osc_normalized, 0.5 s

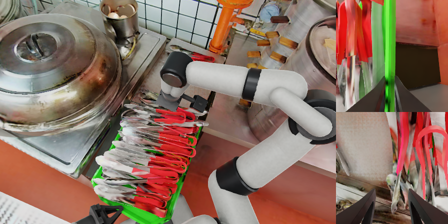R 456 -193 170, 33 -23 -92, -59 71 -39, 41. L 224 101 -9, 8 -89 -44, -31 40 -87, 10. Base. Camera 125 27 764, 42 -27 -87, -44 -90 7

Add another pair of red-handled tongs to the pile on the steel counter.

[-0.370, 0.140, -0.049, -0.083, 0.111, 0.076, 0.06, 0.000, 0.000, 0.000, 0.000, 0.000, 0.000, 1.00, 0.000, 0.000, 0.000]
